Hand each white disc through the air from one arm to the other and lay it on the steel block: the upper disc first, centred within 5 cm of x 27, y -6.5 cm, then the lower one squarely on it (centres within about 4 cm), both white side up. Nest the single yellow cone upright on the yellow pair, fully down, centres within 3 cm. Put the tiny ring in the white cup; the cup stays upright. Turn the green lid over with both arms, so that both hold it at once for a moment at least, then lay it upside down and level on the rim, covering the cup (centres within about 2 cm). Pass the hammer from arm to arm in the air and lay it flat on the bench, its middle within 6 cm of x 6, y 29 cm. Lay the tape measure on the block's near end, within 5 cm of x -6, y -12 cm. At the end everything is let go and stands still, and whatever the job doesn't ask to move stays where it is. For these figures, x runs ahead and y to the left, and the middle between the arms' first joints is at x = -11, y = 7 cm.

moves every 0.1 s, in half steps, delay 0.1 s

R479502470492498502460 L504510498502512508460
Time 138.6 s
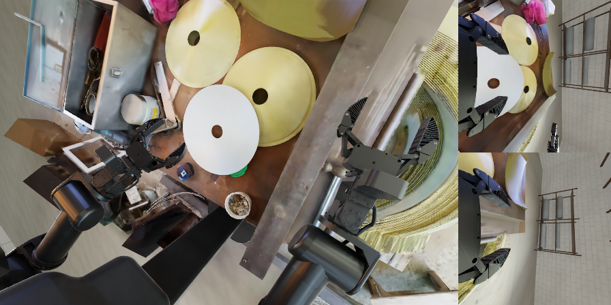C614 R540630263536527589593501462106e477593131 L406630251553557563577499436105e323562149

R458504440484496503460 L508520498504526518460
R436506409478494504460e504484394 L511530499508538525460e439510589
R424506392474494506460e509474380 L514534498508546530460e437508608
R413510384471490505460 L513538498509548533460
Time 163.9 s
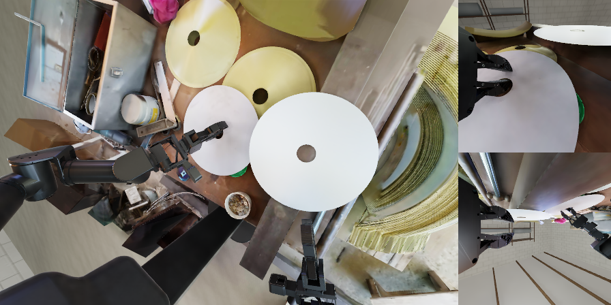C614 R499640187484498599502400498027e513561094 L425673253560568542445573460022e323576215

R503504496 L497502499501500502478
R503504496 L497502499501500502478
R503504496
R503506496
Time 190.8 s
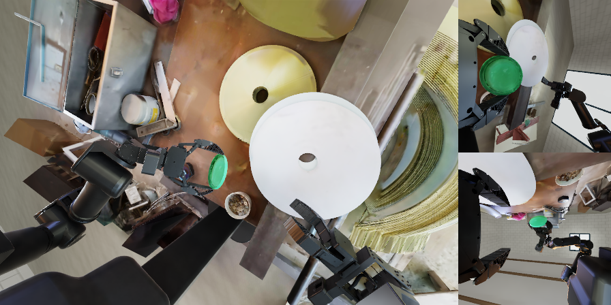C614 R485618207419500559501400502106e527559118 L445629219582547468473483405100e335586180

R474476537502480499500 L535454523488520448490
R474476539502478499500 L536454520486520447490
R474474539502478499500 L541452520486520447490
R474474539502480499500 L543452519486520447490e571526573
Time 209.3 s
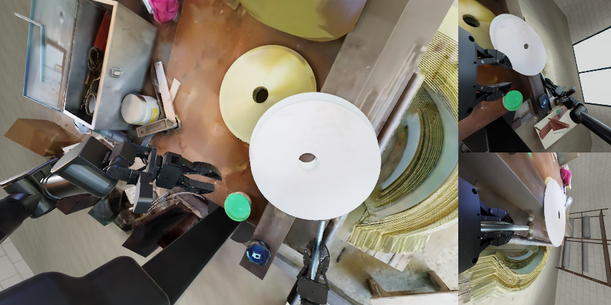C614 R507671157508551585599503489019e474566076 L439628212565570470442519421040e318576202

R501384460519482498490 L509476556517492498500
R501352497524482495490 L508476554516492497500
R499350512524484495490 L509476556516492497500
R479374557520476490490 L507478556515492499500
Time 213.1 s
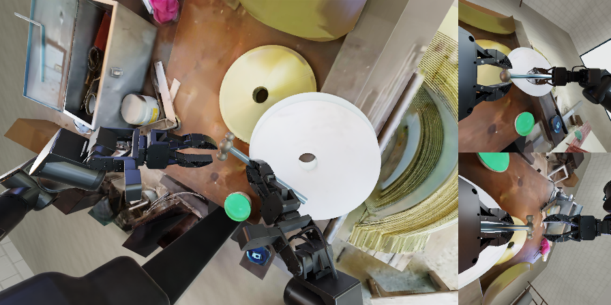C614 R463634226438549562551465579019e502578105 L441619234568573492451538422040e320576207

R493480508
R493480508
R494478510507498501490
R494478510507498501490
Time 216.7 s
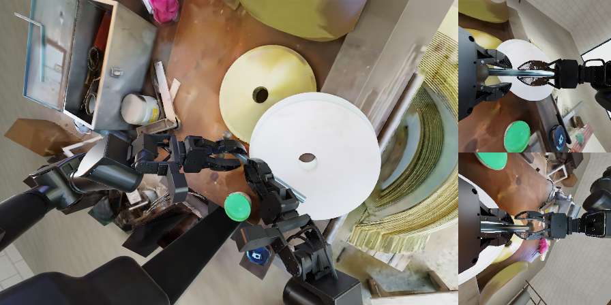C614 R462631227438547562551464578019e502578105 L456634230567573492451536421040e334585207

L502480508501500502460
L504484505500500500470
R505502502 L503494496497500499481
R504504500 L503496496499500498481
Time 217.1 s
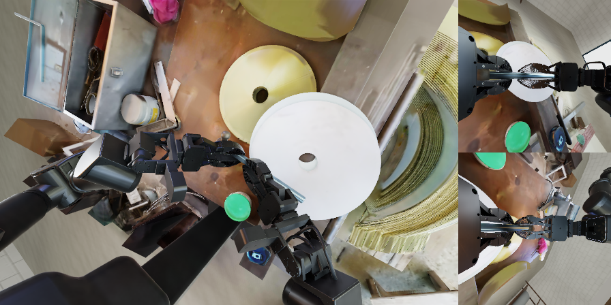C614 R461631227437546562551464578019e502578105 L456632231567574492451536421019e334585207

R503504501 L503496496499502498481
R504506500 L503496496
R504506500 L502496495
R502506499 L502496495
R502506499 L502496495
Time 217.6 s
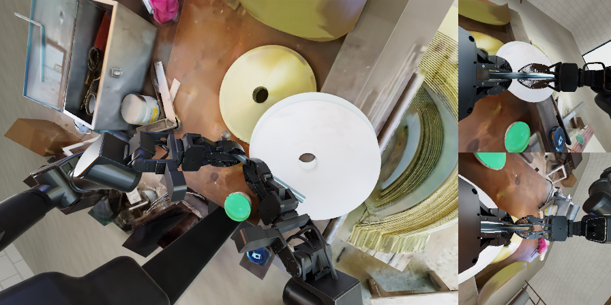C614 R461630227437546562551464578019e502578105 L456632232567574492451536421019e334585207

R502506499 L502496495
R502506499 L502496495
R502506499 L502496495
R502506499 L502496495
R504506498 L502498495
R504504498499500498522 L503498496
R504504498499500498522 L503498496
R504502498500500500519 L501498497
R501500497500500500508 L498500510
R511476477 L485500519
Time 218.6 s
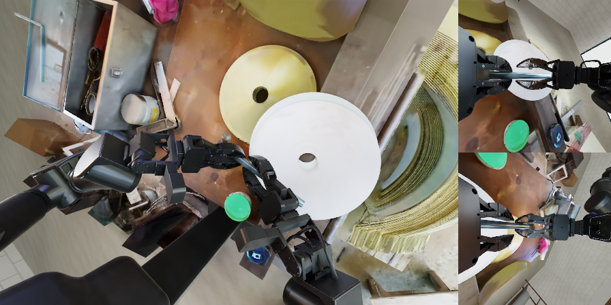C614 R462631228438547563551463578039e503577104 L456632230567574490449535421019e333585207

R521452456 L469500528
R549452432 L438504537499490503490
R571460417 L413508535495486503490
R589484408 L386522517487474504490
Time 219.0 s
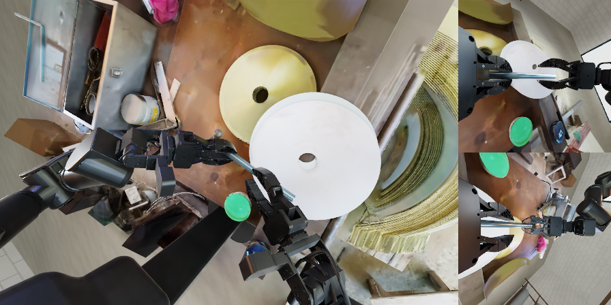C614 R471621216438546563551463577040e508567096 L446632233567574490452533419019e325579204

R595498407 L369532501481464507490
R600510408 L358540486478462509490
R601508409 L356540487478462509490
R581508423 L356538487478464509490
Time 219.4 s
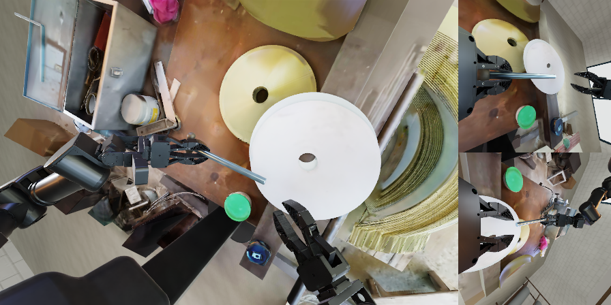C614 R488620202438546563551463577040e513555089 L424637231567574494470520407019e311569193

R564508440 L356538487478464509490
R533506466 L363554493480466510490
R512504488 L370568494483468510490
R497500495 L403586498488478508490
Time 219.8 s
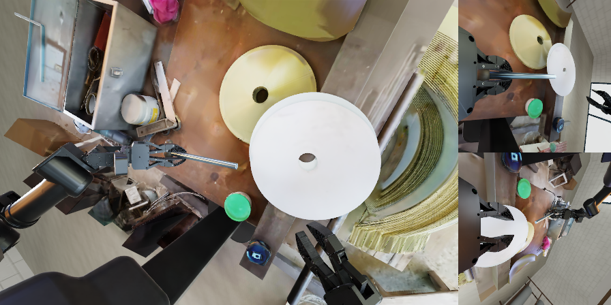C614 R499621192438547563551463578040e515550087 L396646227565576497494502400019e304557177

R498498496 L429602501494486505490
R498498496 L455608504497494504490e514534524
R496498497 L467610505e520544532
R496500497 L479588508
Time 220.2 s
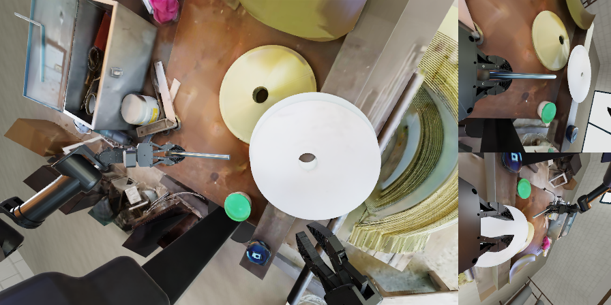C614 R499621192438547563551463578040e515550087 L386666226563577498499498400019e306560176

R496500497 L486566509
L495542507
R498500496 L495530507
R498500496 L495516507
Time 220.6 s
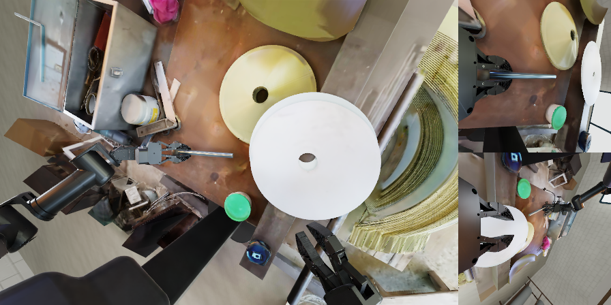C614 R499621192438547563551463578040e515550087 L385675227563578498499498400019e309565179

R498500496 L495508509
R496500497 L496504506
R496500497 L496504506
L495504504
L494504505
L494504505
L495504504
L494504505
L494504505
L494504505
L494504505
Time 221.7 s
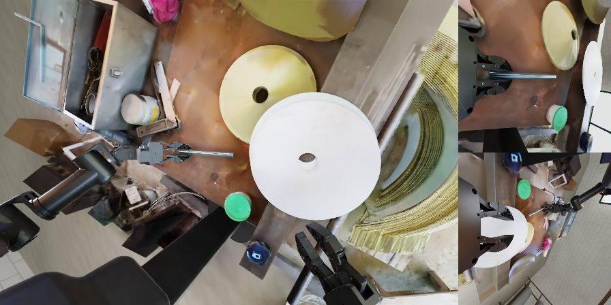C614 R499621192438547563551463578040e515550087 L385676227563577498499498400019e310566180

L494504505
L495504504
L497504504
hold
hold
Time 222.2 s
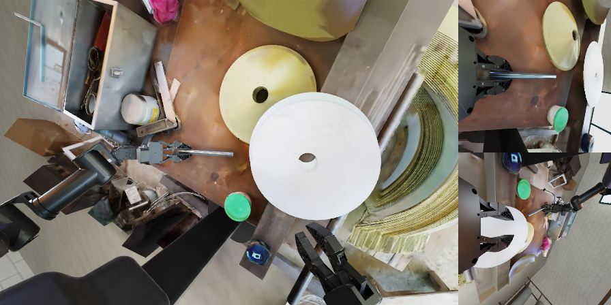C614 R498621192438547563551464578040e515550087 L384677227563578498499498400019e310566180

hold
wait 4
L500500500500500500521
L500500500500500500521
L499500498500500500519
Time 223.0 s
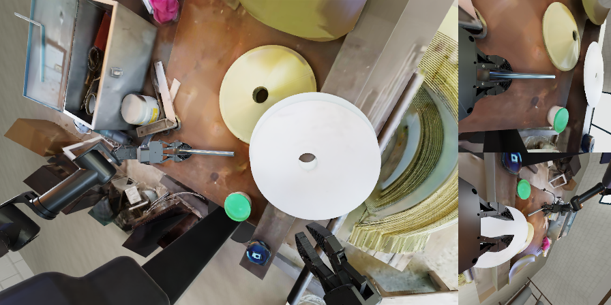C614 R498621192438547563551464578040e515550087 L384677228563578498499499400026e310566180

L497500499500498500508
L488476499
L477450498
L463424498
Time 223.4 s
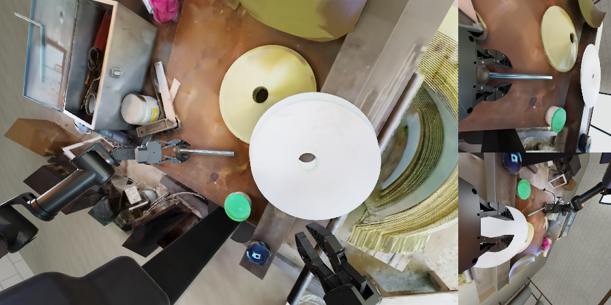C614 R498621192438547563551464578040e515550087 L384673228564577500500499400039e308564178

L458410496
L464422495
L471438496
L483468497
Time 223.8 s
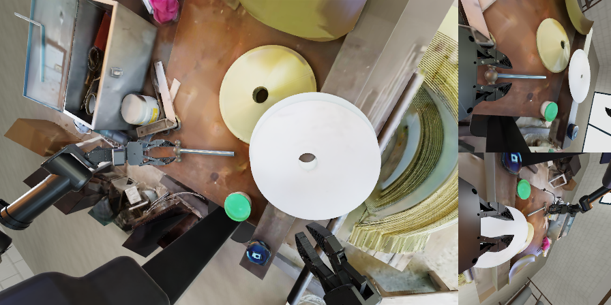C614 R498621192438547563551464578040e515550087 L378657228564577500500499400039e302552175

L489492496
L495502494
L496502495
L496502497
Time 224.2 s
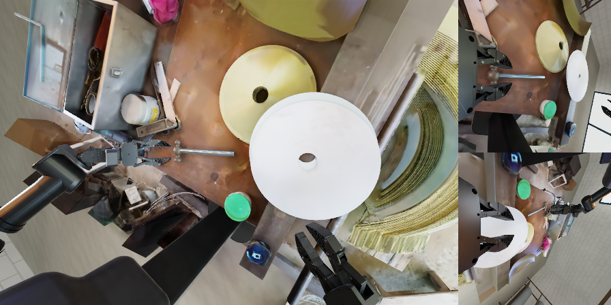C614 R498621192438547563551464578040e515550087 L377654228563577499500499400039e301549174

L495502498
L495502498
L496502495
L496504495
L496504495
L496504495
L496502497
L496502497
L496502497
L496502497
L496502497
L496502497
L496502497
L496502497
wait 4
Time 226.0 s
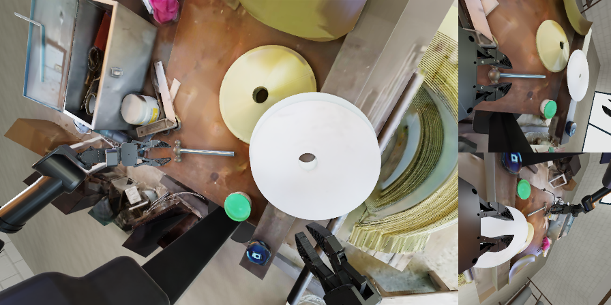C614 R498621192438547563551464578040e515550087 L376654228563578499500499400039e301549174

done
